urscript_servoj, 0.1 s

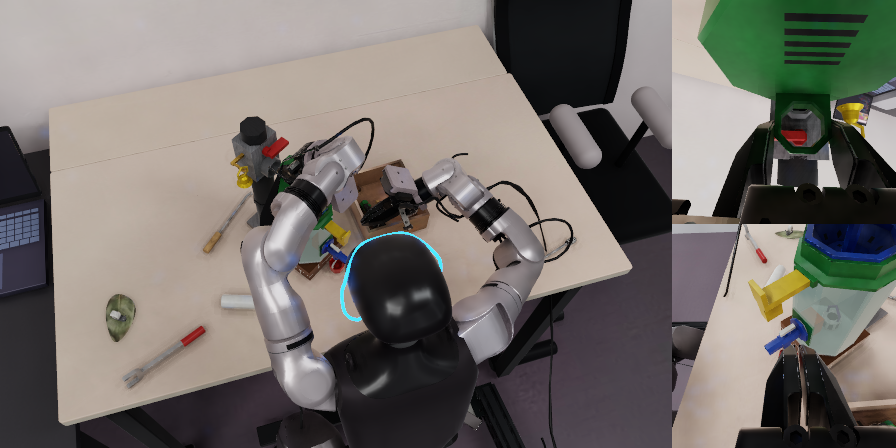R joints -58 -57 30 5 41 26 73, 296 -61 152, 1 89 -47, 100 -1 0, 0. L joints -139 30 -110 27 -4 -5 -85, 375 56 263, 59 38 -71, -55 83 0, 38. Camera -237 159 1067, 50 -15 -85, -29 -96 0
servoj([-1.0171, -1.0014, 0.5243, 0.0894, 0.7097, 0.4498, 1.2781]) # right
rq_move(255) # right
servoj([-2.4222, 0.5200, -1.9155, 0.4682, -0.0658, -0.0874, -1.4875]) # left
rq_move(143) # left

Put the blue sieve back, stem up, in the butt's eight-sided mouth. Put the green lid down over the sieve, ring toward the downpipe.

servoj([-1.0171, -1.0021, 0.5243, 0.0903, 0.7098, 0.4500, 1.2780]) # right
servoj([-2.4149, 0.5188, -1.9186, 0.4620, -0.0599, -0.0784, -1.4812]) # left
rq_move(255) # left
